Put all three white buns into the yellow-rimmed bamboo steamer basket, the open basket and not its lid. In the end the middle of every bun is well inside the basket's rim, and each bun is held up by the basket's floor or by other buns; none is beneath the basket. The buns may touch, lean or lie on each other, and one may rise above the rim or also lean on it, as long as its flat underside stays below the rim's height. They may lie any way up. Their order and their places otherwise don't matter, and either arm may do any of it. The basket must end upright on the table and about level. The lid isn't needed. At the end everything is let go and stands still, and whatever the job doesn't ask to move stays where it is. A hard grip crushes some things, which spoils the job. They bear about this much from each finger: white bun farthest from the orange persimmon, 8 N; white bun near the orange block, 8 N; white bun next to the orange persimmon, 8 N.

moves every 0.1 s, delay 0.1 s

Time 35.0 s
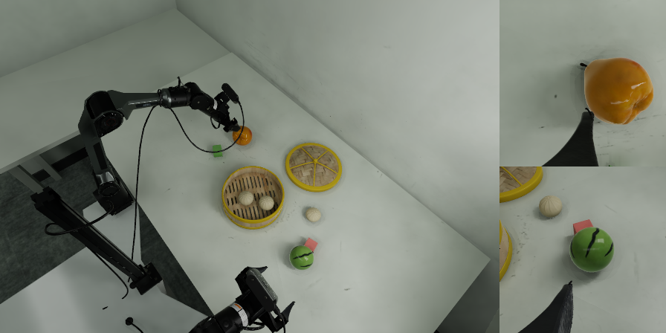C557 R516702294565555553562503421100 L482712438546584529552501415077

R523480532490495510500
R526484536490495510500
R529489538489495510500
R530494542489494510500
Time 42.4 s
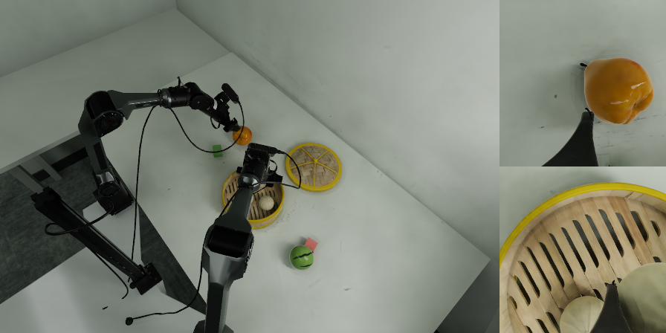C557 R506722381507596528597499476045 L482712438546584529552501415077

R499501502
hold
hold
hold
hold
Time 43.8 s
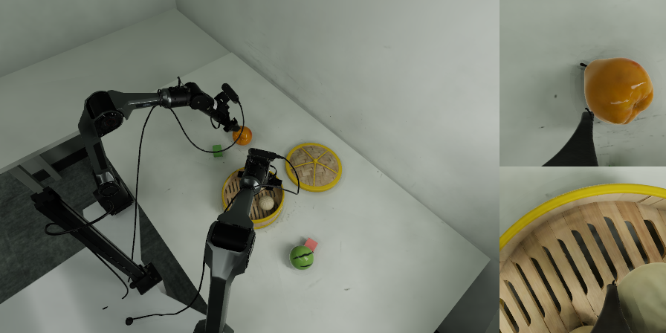C557 R507734384507595529597500476045 L482712438546584529552501415077

R498524504
R498517503
R498511502500500500516
R498508501500500500516
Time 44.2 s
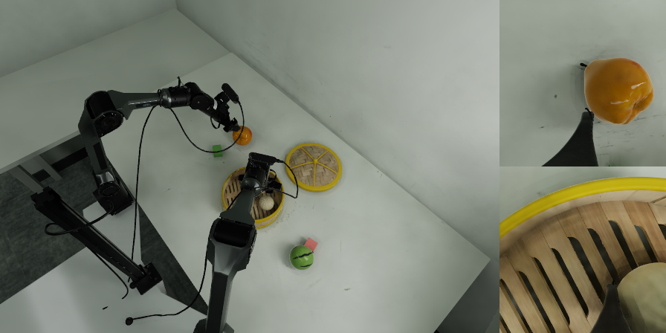C557 R507739385507595529597500476048 L482712438546584529552501415077

R498507500499500500508
R497507499
R497507499
R497507498
R498491496
R497477493
R496457488
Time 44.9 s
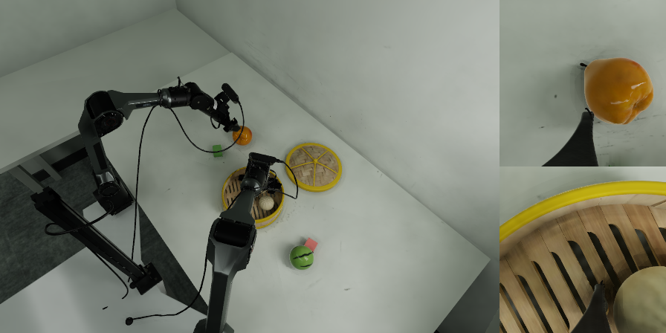C557 R507739385507595530597500476060 L482712438546584529552501415077

R496439486
R495429484502500500519
R494430481502500500519
R495452485501500500509
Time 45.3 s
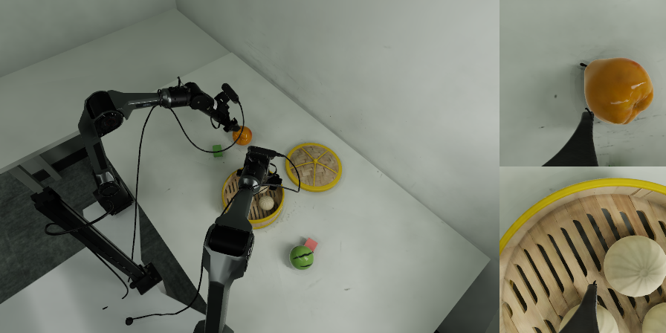C557 R506720380507596529597500476078 L482712438546584529552501415077

R497473491
R498489496
R499493498
R499493499
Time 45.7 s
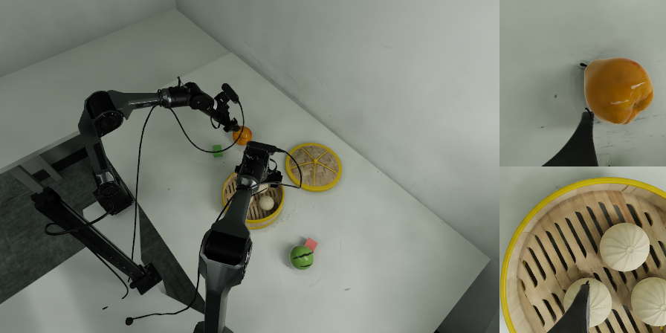C557 R505715378507596529597500476078 L482712438546584529552501415077

R499493499
R499494500
R499496500
hold
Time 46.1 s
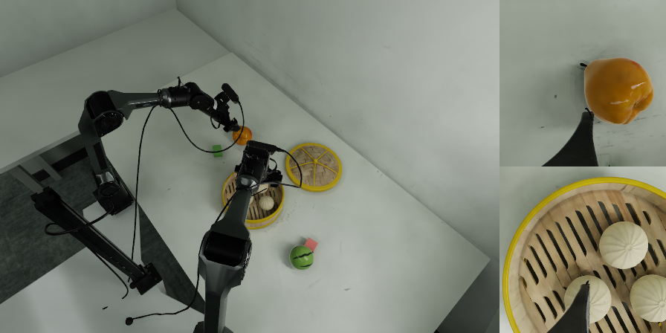C557 R505714377507595529597500476078 L482712438546584529552501415077

hold
hold
hold
hold
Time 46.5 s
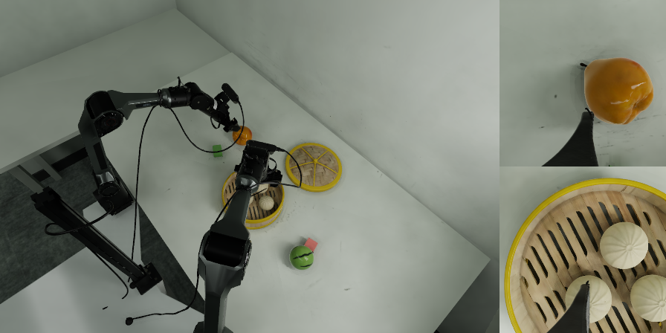C557 R505713377507595529597500476078 L482712438546584529552501415077

hold
hold
hold
hold
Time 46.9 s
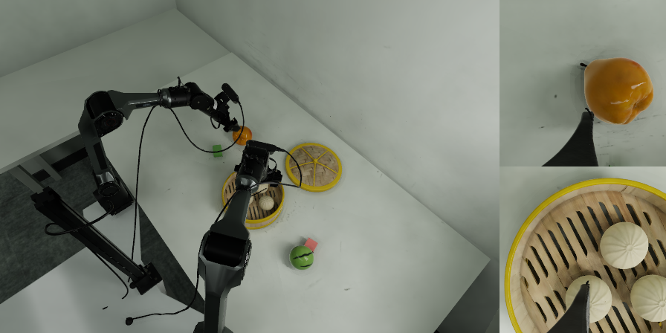C557 R505713377507595529597500476078 L482712438546584529552501415077

hold
hold
hold
hold
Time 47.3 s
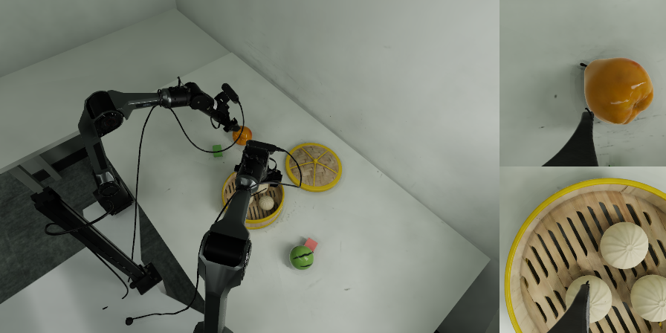C557 R505713377507595529597500476078 L482712438546584529552501415077

done
